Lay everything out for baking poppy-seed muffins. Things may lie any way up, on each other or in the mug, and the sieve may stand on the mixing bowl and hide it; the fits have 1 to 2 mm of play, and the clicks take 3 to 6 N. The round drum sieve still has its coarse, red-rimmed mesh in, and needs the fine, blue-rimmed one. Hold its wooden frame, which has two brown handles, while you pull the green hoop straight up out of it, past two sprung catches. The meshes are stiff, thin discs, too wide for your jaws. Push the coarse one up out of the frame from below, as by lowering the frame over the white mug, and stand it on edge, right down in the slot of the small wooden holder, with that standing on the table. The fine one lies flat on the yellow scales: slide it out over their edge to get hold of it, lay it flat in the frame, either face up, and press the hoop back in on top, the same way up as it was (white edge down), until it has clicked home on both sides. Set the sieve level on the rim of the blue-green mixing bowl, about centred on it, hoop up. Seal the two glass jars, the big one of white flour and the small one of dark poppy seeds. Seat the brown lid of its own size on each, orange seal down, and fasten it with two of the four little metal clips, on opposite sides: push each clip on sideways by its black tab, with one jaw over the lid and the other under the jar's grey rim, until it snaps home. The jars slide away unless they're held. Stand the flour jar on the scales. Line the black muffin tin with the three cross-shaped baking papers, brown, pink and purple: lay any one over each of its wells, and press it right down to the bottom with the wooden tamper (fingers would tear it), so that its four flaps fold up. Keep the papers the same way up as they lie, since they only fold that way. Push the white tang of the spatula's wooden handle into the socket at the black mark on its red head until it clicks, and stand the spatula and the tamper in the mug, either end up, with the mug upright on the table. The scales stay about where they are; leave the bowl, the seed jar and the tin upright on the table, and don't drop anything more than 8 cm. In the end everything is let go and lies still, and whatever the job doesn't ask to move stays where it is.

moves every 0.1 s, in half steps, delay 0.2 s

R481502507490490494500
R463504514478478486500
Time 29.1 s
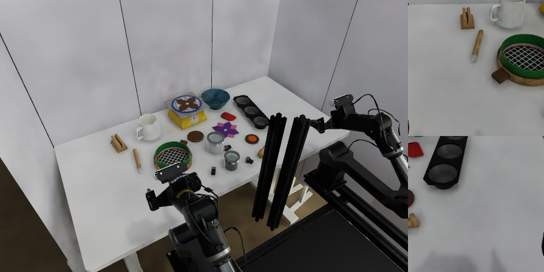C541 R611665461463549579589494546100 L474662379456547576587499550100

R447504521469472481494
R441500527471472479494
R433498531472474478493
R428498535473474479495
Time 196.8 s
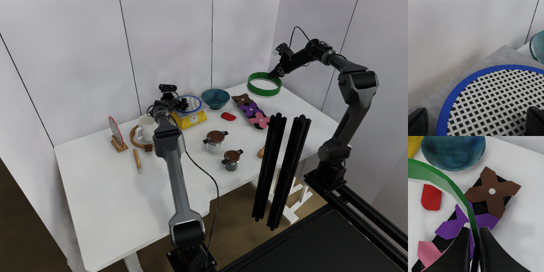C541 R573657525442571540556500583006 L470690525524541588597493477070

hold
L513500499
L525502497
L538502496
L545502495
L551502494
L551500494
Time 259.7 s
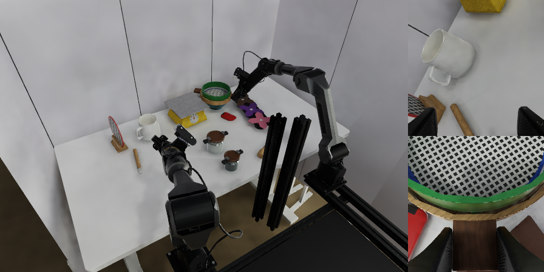C541 R538697543443581515526500597030 L471674432482552584572565475058

R498504499498498499515 L556522542506522475517
R498504499498500499512 L561522543505522473508
R498502499 L567522547504526467514
L567518551505524465514
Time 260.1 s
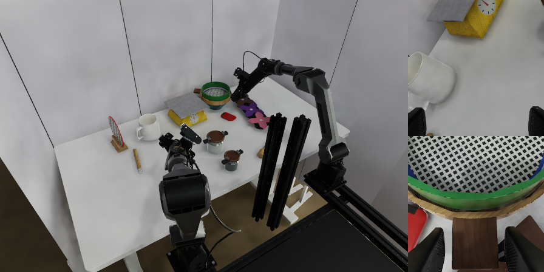C541 R538697543443581515526500597043 L478679439494550587576558471074

L553510540504518472507
R508480498 L551510539500518469500
R518464494 L555512544498522466500
R522452490 L564516549495526459500
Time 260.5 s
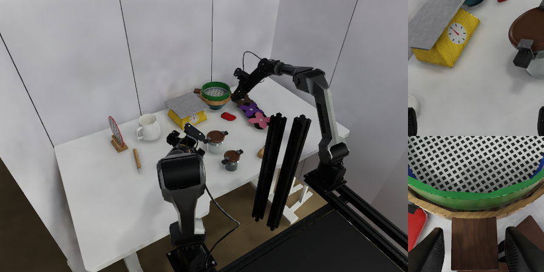C541 R538697543443581515526500597043 L488682447514548587581544462087

R528440494 L565518547492526457500
R534452472503500499506 L556516539491524461500
R539466444503502499506 L547512534490522468500
R542482429 L540510527489520472500
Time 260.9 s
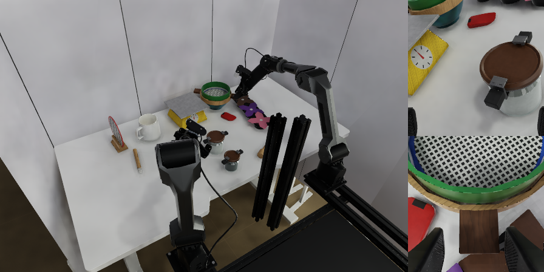C541 R541691541443581514526502597046 L498686455537545581583524449087

R529490424497516498500 L543512529487522471500
R515494422492528497500 L546514531486524470500
R505494442492526497500 L536512525489518476500
R503496438490528496500 L521506511492510486500
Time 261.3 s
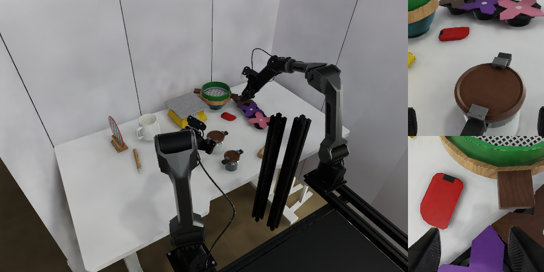C541 R546690530445582514530504595049 L504687460551543574579509440087

R506498430489532495500 L508502503497504493500
R507498443490530496500
R505500439490530496500
R506500433489532495500
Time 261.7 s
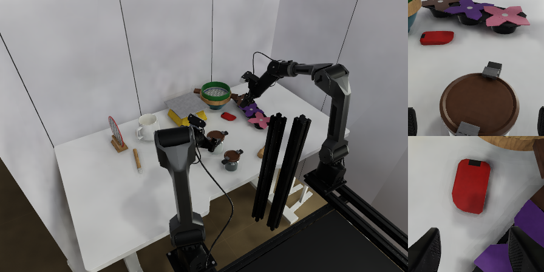C541 R547690518450585516545510589049 L507689462559542569576501435087

R508500446492528495500
R509502440490530494500
R514502433489534495500
R513500449490528496500
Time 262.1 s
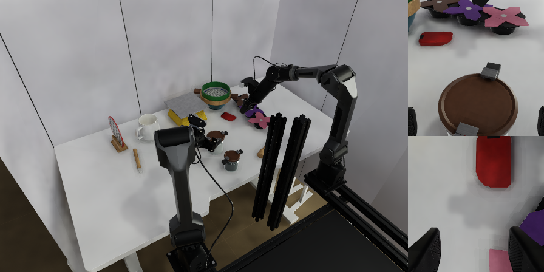C541 R547691507456588517560515579049 L507689462559542569576500435087

R519504451490530496500
R527506446488534493500
R531508451484542492500
R529506461482544491500
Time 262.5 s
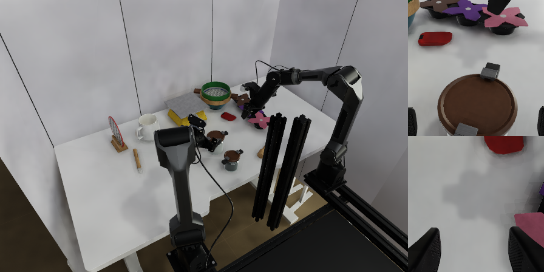C541 R549691497462591517573518566049 L507689462559541569576500435087

R529506469482544491500
R532508471482542491500
R532508471480542490500
R534508472480542490500
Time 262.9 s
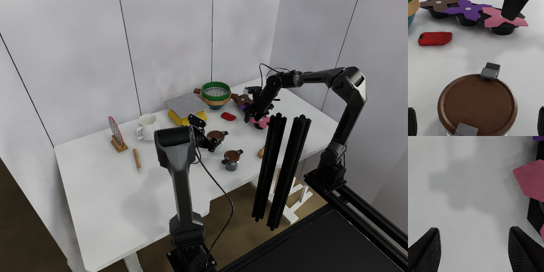C541 R552693491471594516588520544049 L507689462559541569576500435087

R538510474480544490500
R541508476480544490500
R542510474480544490500
R544510475480544490500
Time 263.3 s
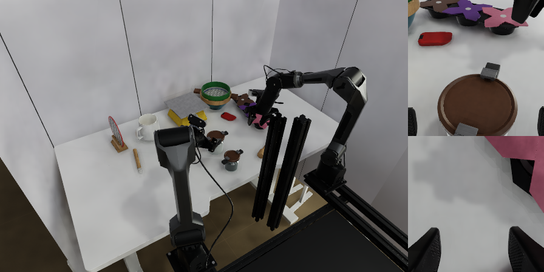C541 R556694487479597511596519518049 L507689462559541569576500435087

R544510475480544490500
R544510478480544490500
R544510475478544491500
R545512474478544491500
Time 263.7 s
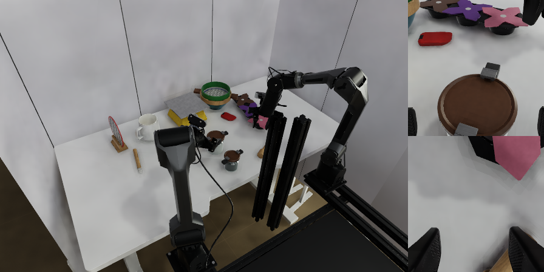C541 R561695484485599505599515493049 L507689462559541569576500435087

R532508480484530492500
R531506481485528493500
R528504482487528494500
R531506481487528494500
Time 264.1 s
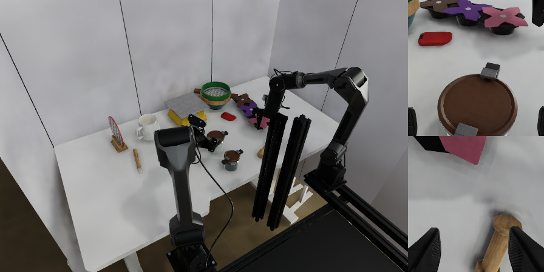C541 R566697481490599498595509471049 L507689462559541569576500435087

R524504484489520495500
R521504485490518496500
R521504485490518496500
R522504483490520494500
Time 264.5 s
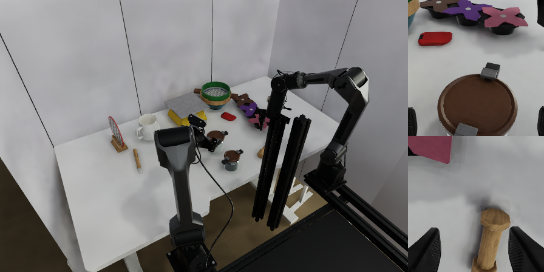C541 R569698480492599493591505459049 L507689462559541569576500435087

R524504484490520494500
R521504485490518494500
R517502487492512497500
R514502490495506497500
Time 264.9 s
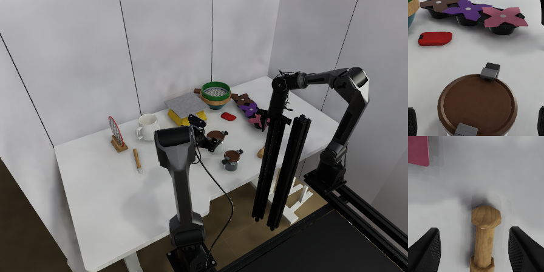C541 R571698478493599489586501450049 L507689462559541569576500435087

R511502490
R510500492
R510500492
R510500492
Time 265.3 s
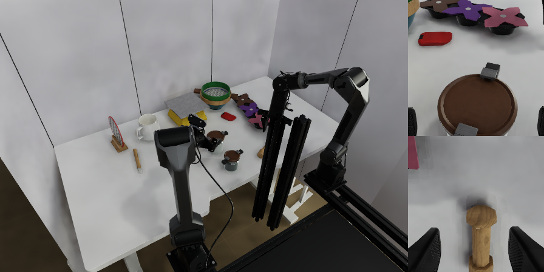C541 R571698478493599488585500447049 L507689462559541569576500435087

R509500494
R507500497
hold
hold
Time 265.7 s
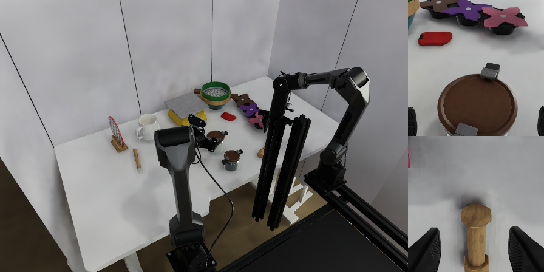C541 R572698477494599487584498447049 L507689462559541569576500435087

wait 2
L515518517
L530536535
L537542542
L530536535
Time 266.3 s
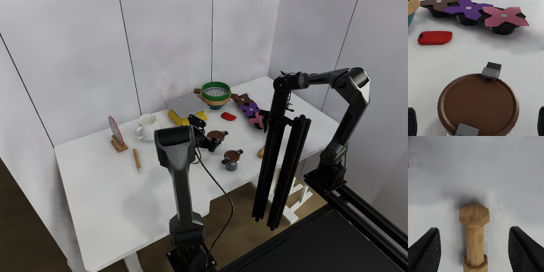C541 R572698477494599487584498446049 L509691464560541569576499435087

L521526527
L510514518
L505506510
L502502504
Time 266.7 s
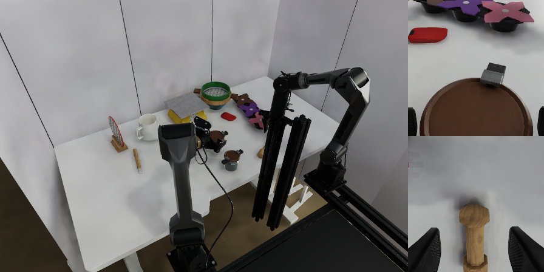C541 R572698477494599487584498446049 L513696469560541568576498435087

L503502502
L503502502
hold
hold
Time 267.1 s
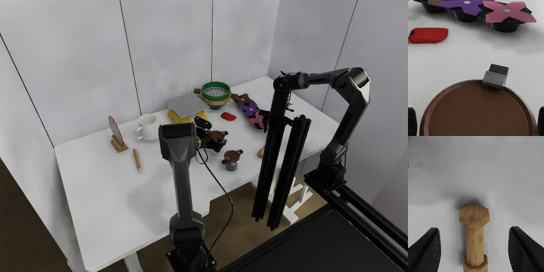C541 R572698477494599487584498446049 L513696470560541569576499435087

hold
L500502500500500500460
L500502500500500500460
L500500500500500500460
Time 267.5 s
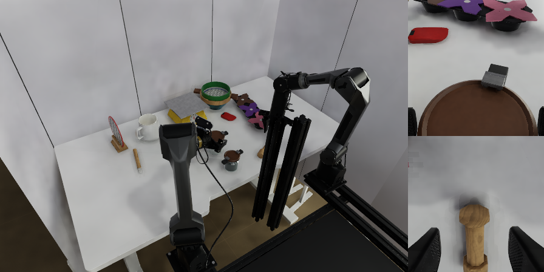C541 R572698477494599487584498446049 L514697470559542569576500435074

L500500500500500500460
L500476500500500500460
L501452498
L501432498
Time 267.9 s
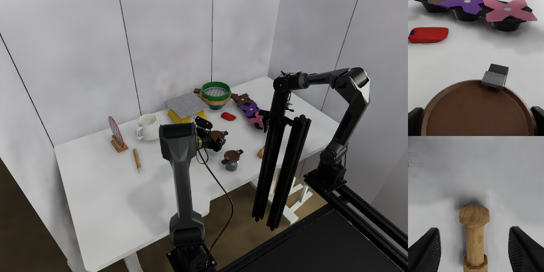C541 R572698477494599487584498446049 L514697470559542569576500435074

L501414498
L496386518517494499490
L489366536528488501490
L474366557531476503490
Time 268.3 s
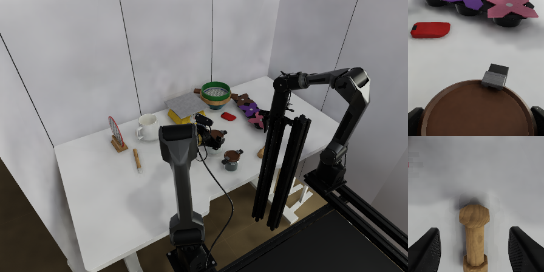C541 R572698477494599487584498446049 L512691469556546568577500436074

L464374569531468503490
L458390575525464501490
L458400575521464501490
L467414560517472499490
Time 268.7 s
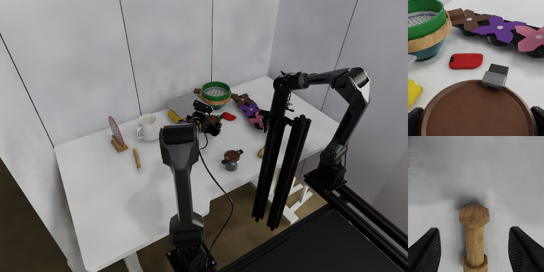C541 R572698477494599487584498446049 L508680478545541579585509447074

L467422560515472498490
L465428563513470499490
L468430558511474497490
L466428561512472496490
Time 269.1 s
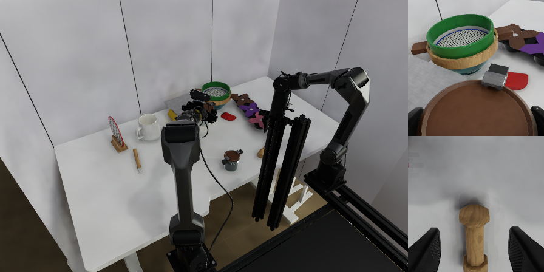C541 R572698477494599487584498446049 L500673490526539588593514467074

L464426565511470493490
L470428559511474493490
L467428560511474490490
L464428565512472489490
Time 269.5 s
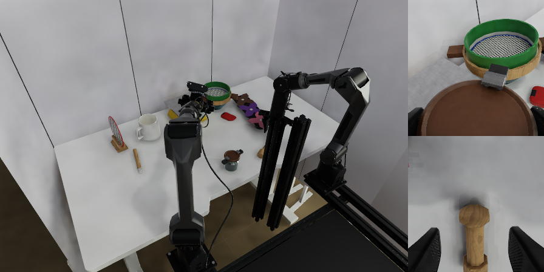C541 R572698477494599487584498446049 L495671499511540591597514482074

L468430558512476489490
L467436560510474487490
L468440558508476486490
L472440556510478487490
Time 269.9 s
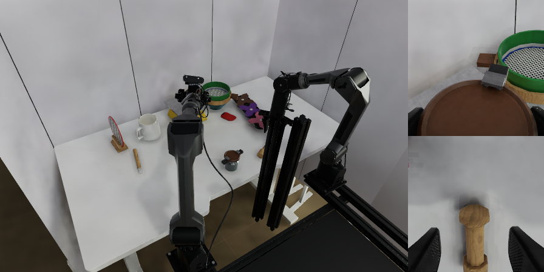C541 R572698477494599487584498446049 L487669510496541591600509501074

L482438536513488491490
L489444526513492494490
L491446522512494496490
L489448521512496496490
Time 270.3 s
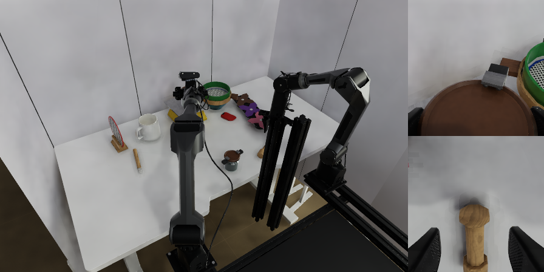C541 R572698477494599487584498446049 L483671517488544589599504512074

L490446520514496497490
L489442517515498498490
L488440516515498498490
L489436514515498498490
